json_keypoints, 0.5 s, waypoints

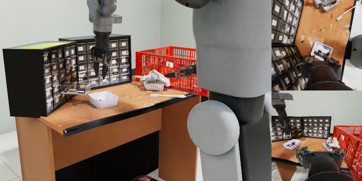R 420 -212 118, 95 14 -28, 15 -99 0, 103. L 578 45 126, 18 -4 -98, -97 -15 -17, 37. Camera -415 769 412, 70 -65 -28, -68 -73 0
{"right": {"points": [306.1, -229.5, 151.9, 410.8, -151.6, 117.9, 429.1, -273.3, 118.3]}, "left": {"points": [556.2, 50.2, 243.7, 550.0, 40.9, 120.9, 605.7, 49.8, 130.7]}}

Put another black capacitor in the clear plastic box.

{"right": {"points": [306.1, -229.5, 151.9, 410.8, -151.5, 117.9, 429.1, -273.3, 118.3]}, "left": {"points": [552.3, 32.0, 181.3, 525.2, 21.6, 61.5, 580.3, 9.4, 63.4]}}
